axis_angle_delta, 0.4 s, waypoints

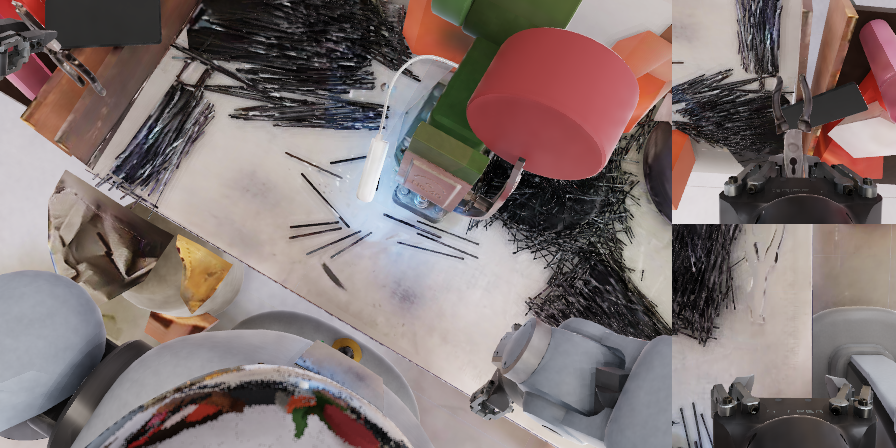R 205 -178 103, 0 1 -100, -100 2 0, 78. L 262 495 296, 68 3 -73, -7 100 -2, 23. Camera 118 12 920, 19 11 -98, 51 -86 0

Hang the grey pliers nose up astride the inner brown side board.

right gripper: 7.8
left position: -0.3 1.5 -0.1; rotation: 0.82 -0.41 -0.40 1.7; gripper: 0.0
